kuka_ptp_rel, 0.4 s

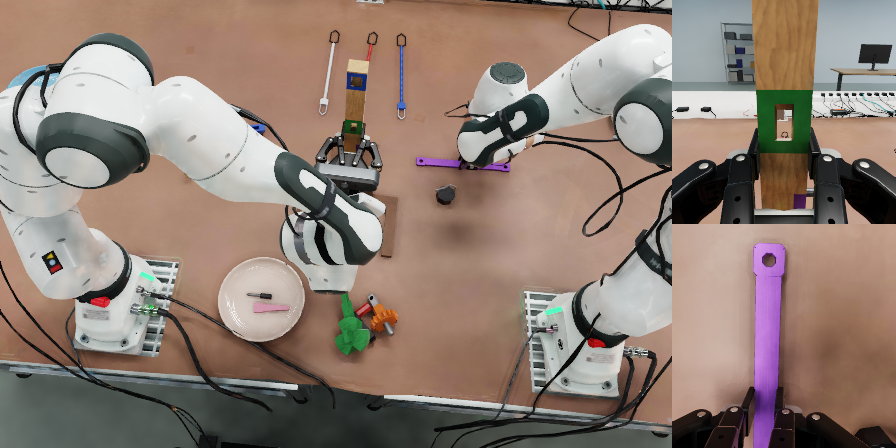R joints 35 19 -3 -141 4 160 118, 404 -275 13, -1 0 -100, -100 -1 1, 20. L joints -52 23 -35 -131 105 81 -150, 311 19 271, 100 -6 4, -6 -100 1, 37. Camera -283 21 1153, 39 2 -92, 8 -100 1

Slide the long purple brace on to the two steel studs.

R: PTP_REL {A1 0.37, A2 -5.59, A3 -0.58, A4 -0.67, A5 -1.06, A6 -4.95, A7 0.88}
R: GRIP(0.0)
L: GRIP(0.0)
